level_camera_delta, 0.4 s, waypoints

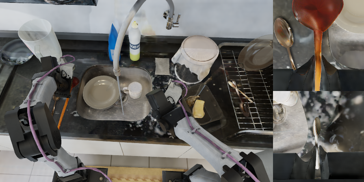R 109 759 310, 10 77 64, 93 16 -34, 5. L -327 783 400, -2 92 39, 99 7 -12, 12. Camera 849, 1 88 48, 100 -1 0

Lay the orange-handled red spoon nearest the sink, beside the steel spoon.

R482533487497505495495 L473508536500483495488
